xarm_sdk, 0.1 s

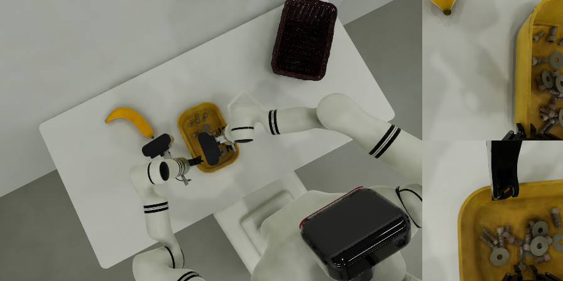R 336 33 39, 5 10 -99, 98 -17 3, 17. L 318 159 49, -7 -29 -96, -8 -95 29, 9. Camera 273 122 1007, 9 -5 -99, -53 -85 0
right.set_servo_cartesian([335.7, 32.6, 38.8, 178.2, -6.0, 80.3])
right.set_gripper_position(242)
left.set_servo_cartesian([317.8, 158.5, 49.1, 163.0, 2.8, -5.6])
left.set_gripper_position(127)

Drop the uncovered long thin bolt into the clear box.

right.set_servo_cartesian([336.4, 33.4, 36.1, 178.3, -6.2, 80.1])
right.set_gripper_position(252)
left.set_servo_cartesian([317.8, 158.6, 49.1, 162.9, 2.8, -5.6])
left.set_gripper_position(70)
